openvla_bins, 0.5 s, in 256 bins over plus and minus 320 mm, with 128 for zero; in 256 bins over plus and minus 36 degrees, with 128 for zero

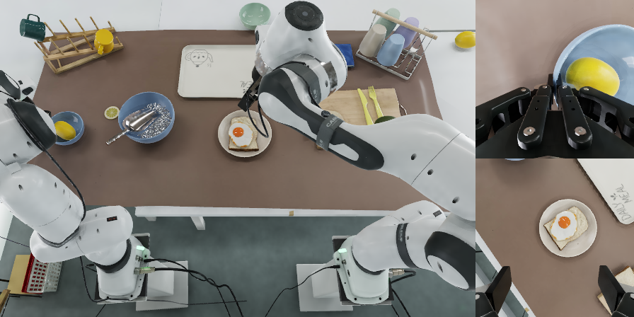R 42 -167 924, -23 24 94, 58 -74 33, 87. L -688 -116 1250, 21 44 88, 97 1 -24, 6. Camera 1129, -2 -42 -91

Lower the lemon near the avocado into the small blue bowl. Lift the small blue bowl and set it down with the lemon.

128 128 128 128 128 128 255 128 128 129 128 128 128 0
